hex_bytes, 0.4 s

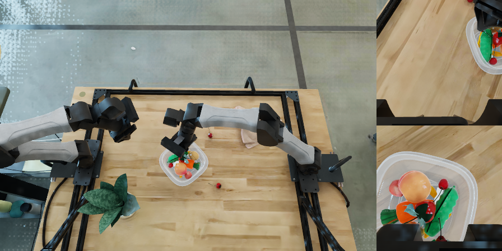R -24 976 358, -25 92 -32, -81 -2 58, 15. L -262 896 378, 45 86 22, 42 0 -91, 45. Camera 1035, -1 91 42, 100 1 0

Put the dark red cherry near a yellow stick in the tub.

8018007F37FE8007F7FFF800800800800800800655
